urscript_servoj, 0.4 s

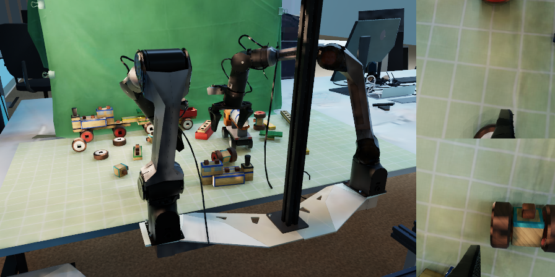R joints 48 108 -93 -2 66 37, 292 13 135, 17 13 -98, 21 -97 -9, 99. L joints 6 72 -44 -36 65 106, 222 204 128, 14 -51 -85, -99 -12 -9, 52. Camera -689 424 499, 88 -31 -36, -33 -94 0
servoj([0.8431, 1.8789, -1.6278, -0.0356, 1.1599, 0.6400]) # right
rq_move(1) # right
servoj([0.1028, 1.2595, -0.7641, -0.6276, 1.1341, 1.8452]) # left
rq_move(123) # left

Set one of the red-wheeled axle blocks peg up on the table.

servoj([0.9213, 1.9597, -1.6063, -0.1221, 1.0980, 0.8171]) # right
rq_move(0) # right
servoj([0.1095, 1.2637, -0.7602, -0.6254, 1.1289, 1.8492]) # left
rq_move(121) # left
